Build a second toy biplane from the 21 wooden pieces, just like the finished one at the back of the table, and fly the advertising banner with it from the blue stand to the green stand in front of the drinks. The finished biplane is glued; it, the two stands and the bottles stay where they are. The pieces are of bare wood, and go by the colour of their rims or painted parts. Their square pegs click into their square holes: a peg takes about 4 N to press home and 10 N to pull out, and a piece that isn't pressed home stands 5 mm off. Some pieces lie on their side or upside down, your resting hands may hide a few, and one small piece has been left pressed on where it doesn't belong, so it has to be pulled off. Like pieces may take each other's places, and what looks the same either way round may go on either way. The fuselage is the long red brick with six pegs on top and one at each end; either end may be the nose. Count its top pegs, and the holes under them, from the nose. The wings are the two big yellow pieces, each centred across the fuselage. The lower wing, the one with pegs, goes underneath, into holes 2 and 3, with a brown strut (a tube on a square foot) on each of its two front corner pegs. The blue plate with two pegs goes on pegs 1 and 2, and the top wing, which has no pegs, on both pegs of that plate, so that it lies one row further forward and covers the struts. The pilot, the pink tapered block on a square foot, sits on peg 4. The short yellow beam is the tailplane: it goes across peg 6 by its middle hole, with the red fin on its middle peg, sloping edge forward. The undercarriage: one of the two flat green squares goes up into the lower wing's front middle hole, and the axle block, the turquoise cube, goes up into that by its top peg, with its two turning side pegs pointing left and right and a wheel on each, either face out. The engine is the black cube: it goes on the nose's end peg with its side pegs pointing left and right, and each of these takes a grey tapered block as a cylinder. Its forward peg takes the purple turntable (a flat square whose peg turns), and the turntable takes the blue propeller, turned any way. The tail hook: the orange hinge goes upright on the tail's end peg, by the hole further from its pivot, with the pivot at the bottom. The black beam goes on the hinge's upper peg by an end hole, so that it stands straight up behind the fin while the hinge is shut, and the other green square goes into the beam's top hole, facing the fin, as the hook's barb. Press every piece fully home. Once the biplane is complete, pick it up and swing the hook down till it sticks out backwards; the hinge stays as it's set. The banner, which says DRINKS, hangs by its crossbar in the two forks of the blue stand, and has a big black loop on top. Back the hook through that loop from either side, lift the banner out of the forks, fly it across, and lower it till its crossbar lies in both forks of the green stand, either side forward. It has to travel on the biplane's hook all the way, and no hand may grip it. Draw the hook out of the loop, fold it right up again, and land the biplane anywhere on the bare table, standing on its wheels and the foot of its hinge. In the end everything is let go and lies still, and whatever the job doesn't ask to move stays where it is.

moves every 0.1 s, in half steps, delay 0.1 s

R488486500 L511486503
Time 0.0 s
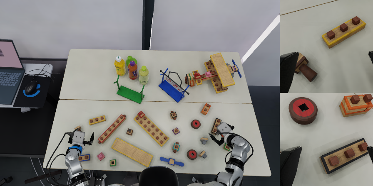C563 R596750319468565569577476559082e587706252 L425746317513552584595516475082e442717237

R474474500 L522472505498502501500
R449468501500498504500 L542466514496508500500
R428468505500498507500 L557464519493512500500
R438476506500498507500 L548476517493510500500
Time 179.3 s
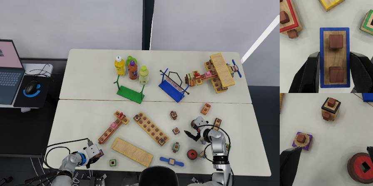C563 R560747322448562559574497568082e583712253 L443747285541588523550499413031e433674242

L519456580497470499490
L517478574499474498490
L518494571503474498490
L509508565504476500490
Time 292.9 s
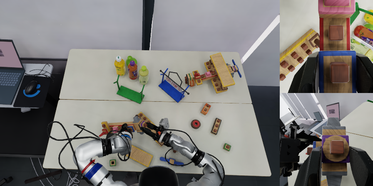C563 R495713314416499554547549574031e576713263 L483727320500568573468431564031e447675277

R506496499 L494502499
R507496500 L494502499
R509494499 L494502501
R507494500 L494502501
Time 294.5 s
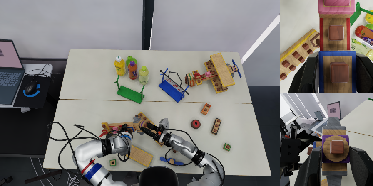C563 R495713314415500553546550574031e576713263 L483728319501569573467432565031e446675276

R510494501 L498498504
R500500500 L500500500500500500490
hold
hold
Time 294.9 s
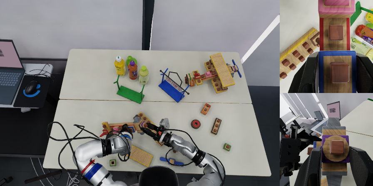C563 R495713314415500553546550573031e577712263 L483728319501569573467432565031e446675276

hold
hold
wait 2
R503498501500498500520
R503498501500498500520
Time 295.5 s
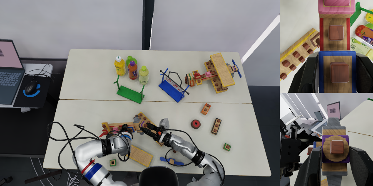C563 R495713314415499553546550573033e576713263 L483728319501569573467431565031e446675276

R501500502500500500514
R502498503 L504500500
R502498503 L504500500
L503500498
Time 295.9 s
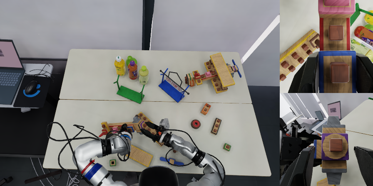C563 R495714314415500553545550574049e577712263 L482728320500568573467431565031e446675276

L503500498
R516498492 L503502498
R533500482503502498500
R527508460501492490500
R508512448497484480500
R494522440494476471500
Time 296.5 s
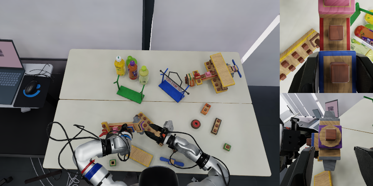C563 R500715310415503552547548574049e581710260 L482728320501568573467431565031e446675276

R490532438490474469500
R493542436490474464500
R496546437490476464500
R504548439490478461500
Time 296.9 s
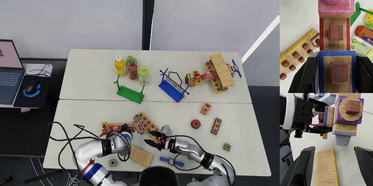C563 R500721300411521540545540580049e584705260 L483728319501569573467431565031e446675276

R509550438490480461500
R518552442492480460500
R524552443492480460500
R530552446493482458500
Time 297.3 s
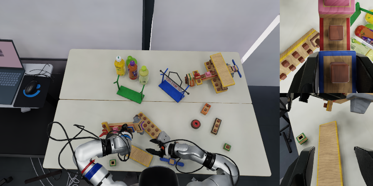C563 R502729291414543528544532584049e586700261 L483728319501569573467431565031e446675276

R534552448493482458500
R541550451493484458500
R546550453494484457500
R551546457494484457500
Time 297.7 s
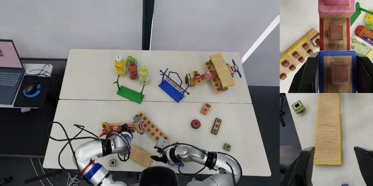C563 R509737283425563520542522588049e587696263 L483728319501569573467431565031e446675276

R555544459494484457500
R560542463496486455500
R562540467496488455500
R564534470496488455500
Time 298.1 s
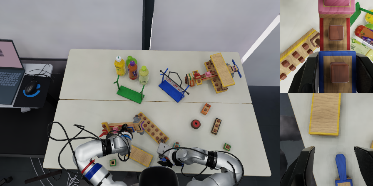C563 R519744278441580514538511592049e587692264 L483728319501569573467431565031e446675276

R564530474497488457500
R547522481495492470500
R542518484495492473500
R540516489496494474500
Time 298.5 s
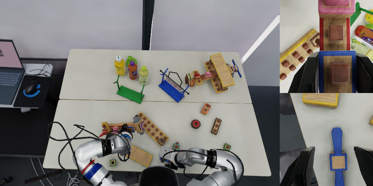C563 R528748275458590511532503595049e586690266 L483728319501569573467431565031e446675276

R540516489496494474500
R533514489495496480500
R525512491497496483500
R523512495496498486500
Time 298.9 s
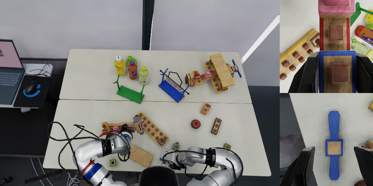C563 R534750274469594510529499596049e585689268 L483728319501569573467431565031e446675276

R523514495496498486500
R524514497497498483500
R522514498498496485500
R518512496496498486500
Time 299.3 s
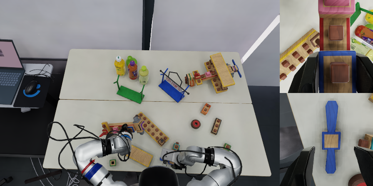C563 R537751275475596510527497596049e585689269 L483728319501569573467431565031e446675276

R516510495496500490500
R510506496497500495500
R507506493
R507504496
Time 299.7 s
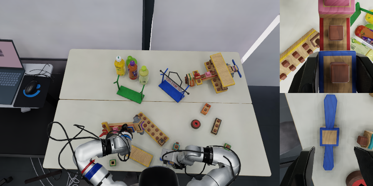C563 R539752275479597510525495597049e584689270 L483728319501569573467431565031e446675276

R507504496
R507504496
R505504497
hold
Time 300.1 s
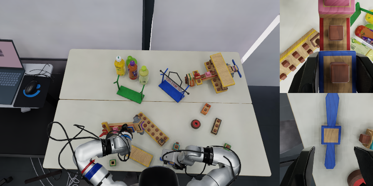C563 R540752274480598509525496597049e584689270 L483728319501569573467431565031e446675276

hold
hold
hold
R497516499
R494530501
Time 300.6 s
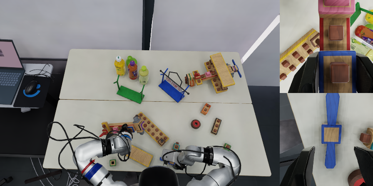C563 R540753274480598509525497597049e584690269 L483728319501569573467431565031e446675276

R490538504
R491534505
R493528504502502499500
R496516505
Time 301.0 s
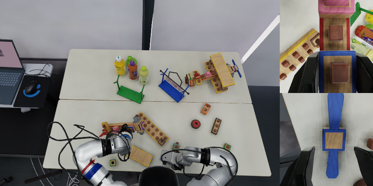C563 R539759274481598508526497597049e583694269 L483728319501569573467431565031e446675276

R495514503
R497514502
R494516501e496502505
R494516501e494500506
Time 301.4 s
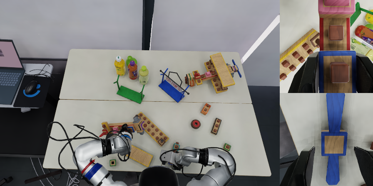C563 R539762274482598508527497596049e582696270 L483728319501569573467431565031e446675276

R493516500
R493512500
R494506501501498502467
R496502500501498502467
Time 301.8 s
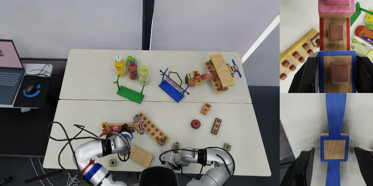C563 R539764274482598509527496596043e581696270 L483728319501569573467431565031e446675276

R494500499499498503480
R494500499499500503486
R494500499499500503486
R494500499501500502486
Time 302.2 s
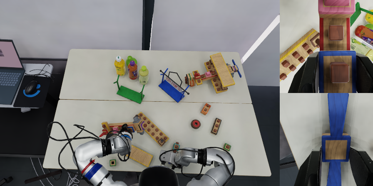C563 R539764274482598509526496596031e581696270 L483728319501569573467431565031e446675276

R494500499
R493500497
R494500499
R494500499
R494500499
R494500499
R494500499
R494500499
R493482500 L496498500
R490464504 L493498500501498502490
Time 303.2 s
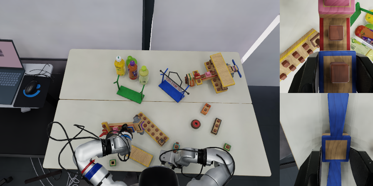C563 R539764275482598509527496596031e582696270 L483728319501569573467431565031e446675276

R480440513496502512490 L487498498
R473428521495506522490 L485500498502496503490
R477448516495506519490 L486500500
R469450522495506526490 L487500501503496505490
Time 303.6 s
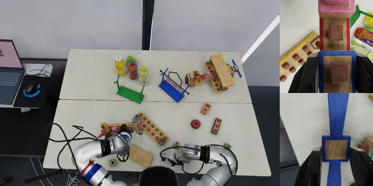C563 R536756278476597509529498596031e582691271 L481728319499569573467431565031e446675276

R461446531493506530490 L486500500501496506490
R466448540498508527490 L487502498
R462448545499510529490 L487502498
R461444547498512532490 L486502500502496503490
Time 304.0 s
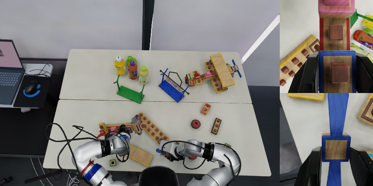C563 R530748281462593505533508594031e583687271 L479728319497568573468430564031e446675276

R465450545499510529490 L488502500
R464450548499510529490 L488502500502496503490
R457446552498510532490 L490502499
R461452547501510528490 L490502499499498503490
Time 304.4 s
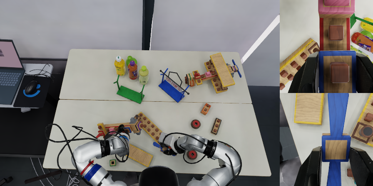C563 R524740287448585505537517591031e583686271 L478729319495567574468429563031e445676275

R459450549500510531490 L487502498500496504490
R454446552498512534490 L486504500500496504490
R459452544499510529490 L488502500
R457450545498510532490 L490504499500496504490
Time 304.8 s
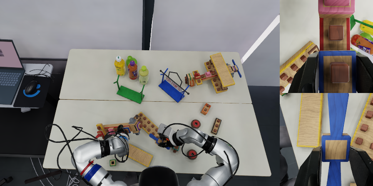C563 R517733295436576507540525588031e581686273 L476729319493568573468429562031e445676275

R453446550497512537490 L486502500503496505490
R460454541499508529490 L487502498
R461454543498510532490 L489504497
R457454541498510534490 L488502500500498504490
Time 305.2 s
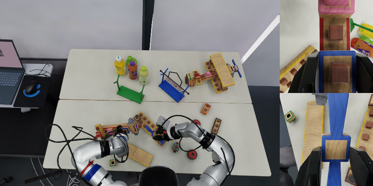C563 R510728302425566509540534585031e579688276 L475730318490567573468428562031e445676275

R461456536498510532490 L489502502
R465462531499510529490 L489500502502496503490
R465464527499508529490 L494500501
R463464528499508529490 L493502500
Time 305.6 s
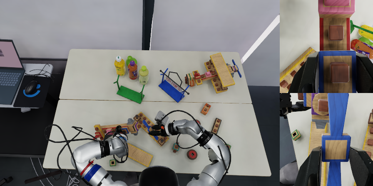C563 R504724307417554512539542582031e576690277 L474730318489567574469427561031e445676275

R474468523500508523490 L494504499499498503490
R476474517500506519490 L493502500
R477478512502504518490 L494502501
R477478512501504516490 L493502500
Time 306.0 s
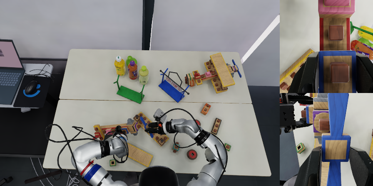C563 R499722310412546514538548579031e574693278 L473731318488567574469427561031e445677275

R479480511501504516490 L493502500502498503490
R477480512501504516490e488520503 L494500501
R477480512501504516490e487522501 L494500501
R484478512505504511490 L497502499
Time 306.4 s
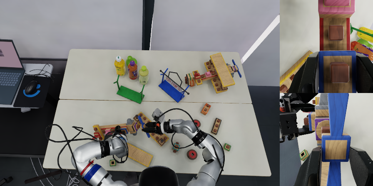C563 R496721311409539515536553577031e573696278 L472731318487566574470426560031e445677275

R493480511504504507490
R494480506506502506490
R493480504505500504490
R493480504505498504490
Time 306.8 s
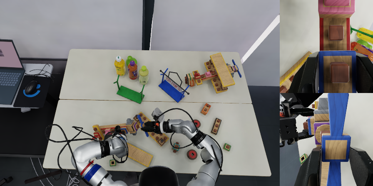C563 R495721312409538517536553577031e572698278 L472731318486566574469426560031e445677275

R495480503
R497486502
R498492501
R497494499
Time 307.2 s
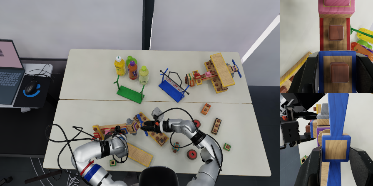C563 R495719313408536518535552578031e572698278 L472731318486566574469426560031e445677275

R497496499
hold
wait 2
R499498494501504502490
R498496489503506505490
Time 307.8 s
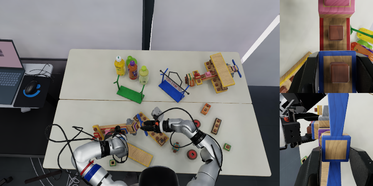C563 R494718312408536518535552578031e572698278 L472731318486566574469426560031e445677275

R501494490503506505490
R501496497
R498498501
hold
